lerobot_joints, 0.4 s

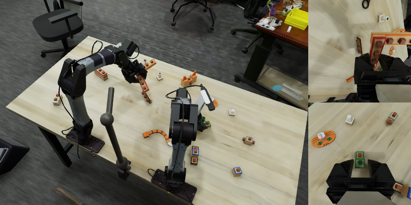R joints 21 97 53 -29 44 63, 358 -250 47, 45 -57 -69, -77 -64 3, 50. L joints -8 94 79 -47 14 -58, 399 145 140, 41 -29 -86, 62 -61 50, 31. Camera -382 -345 1064, 56 29 -78, 47 -88 0
{"right_j1.pos": 20.9, "right_j2.pos": 97.2, "right_j3.pos": 53.3, "right_j4.pos": -28.9, "right_j5.pos": 43.9, "right_j6.pos": 63.5, "right_grip.pos": 54, "left_j1.pos": -8.5, "left_j2.pos": 94.0, "left_j3.pos": 78.7, "left_j4.pos": -47.1, "left_j5.pos": 13.5, "left_j6.pos": -57.9, "left_grip.pos": 33}

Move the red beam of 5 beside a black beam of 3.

{"right_j1.pos": 21.2, "right_j2.pos": 84.9, "right_j3.pos": 62.5, "right_j4.pos": -51.4, "right_j5.pos": 38.4, "right_j6.pos": 58.7, "right_grip.pos": 55, "left_j1.pos": -17.0, "left_j2.pos": 102.1, "left_j3.pos": 87.7, "left_j4.pos": -58.6, "left_j5.pos": 5.0, "left_j6.pos": -32.4, "left_grip.pos": 0}
